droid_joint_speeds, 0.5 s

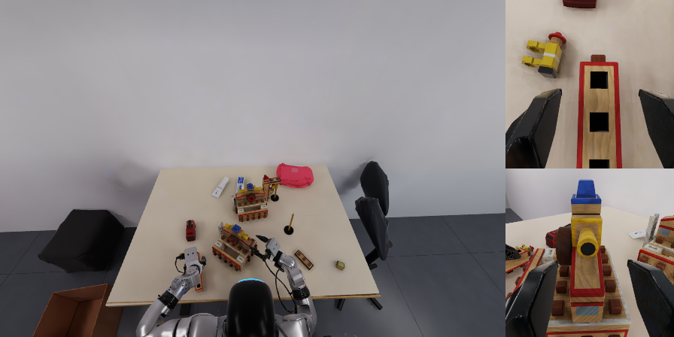R joints -28 -26 3 -25 30 35 37, 313 -14 159, 53 85 -1, 85 -53 1, 51. L joints -8 72 -7 -30 -106 27 59, 271 255 53, 67 21 -71, 30 -95 0, 58. Camera -61 -8 1004, 70 1 -72, 2 -100 1

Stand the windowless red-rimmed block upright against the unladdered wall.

[0.00, 0.00, 0.00, 0.00, 0.00, 0.00, 0.00, 0.36, -0.19, -0.13, -0.17, 0.25, 0.16, 0.05, -0.12, 0.29]
